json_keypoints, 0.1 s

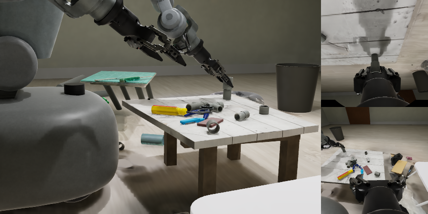R 295 -337 389, 78 22 -59, 25 -97 -3, 97. L 632 98 272, 71 0 -70, 0 100 0, 34. Camera 46 -1171 459, 25 95 -19, 97 -26 0
{"right": {"points": [202.2, -363.7, 460.3, 280.6, -280.7, 391.3, 310.0, -393.5, 387.6]}, "left": {"points": [546.3, 98.2, 356.1, 631.9, 124.8, 271.9, 631.7, 71.0, 271.8]}}

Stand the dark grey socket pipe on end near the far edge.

{"left": {"points": [546.3, 99.3, 351.8, 631.2, 123.1, 267.0, 631.4, 75.5, 267.2]}}
